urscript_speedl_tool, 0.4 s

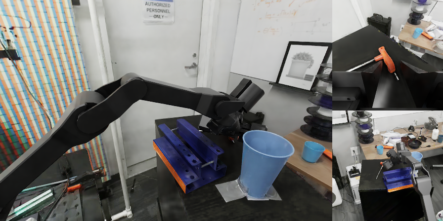R 221 309 467, 43 66 62, 83 -1 -56, 42. Camera 337, 0 43 90, 100 1 0

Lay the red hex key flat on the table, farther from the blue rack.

speedl(in_tool([-0.002, 0.000, 0.004, 0.00, 0.00, 0.01]), a=5)
rq_move(255)
